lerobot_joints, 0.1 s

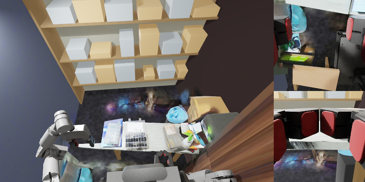R joints -88 113 76 47 25 -139 -4, 316 -198 48, 99 -8 8, -8 -100 -1, 2. L joints -148 -62 126 -113 -73 133 -65, 376 428 144, -1 0 -100, -4 -100 0, 106. Camera -47 22 1266, 65 -3 -76, -7 -100 -2
{"right_j1.pos": -87.9, "right_j2.pos": 112.9, "right_j3.pos": 76.3, "right_j4.pos": 47.4, "right_j5.pos": 25.5, "right_j6.pos": -138.5, "right_j7.pos": -4.1, "right_grip.pos": 2, "left_j1.pos": -148.0, "left_j2.pos": -62.4, "left_j3.pos": 126.1, "left_j4.pos": -112.5, "left_j5.pos": -72.5, "left_j6.pos": 133.3, "left_j7.pos": -64.8, "left_grip.pos": 100}

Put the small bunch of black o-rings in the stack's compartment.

{"right_j1.pos": -90.3, "right_j2.pos": 112.2, "right_j3.pos": 69.3, "right_j4.pos": 47.0, "right_j5.pos": 35.8, "right_j6.pos": -139.1, "right_j7.pos": 2.7, "right_grip.pos": 2, "left_j1.pos": -148.0, "left_j2.pos": -62.4, "left_j3.pos": 126.1, "left_j4.pos": -112.5, "left_j5.pos": -72.5, "left_j6.pos": 133.3, "left_j7.pos": -64.8, "left_grip.pos": 100}
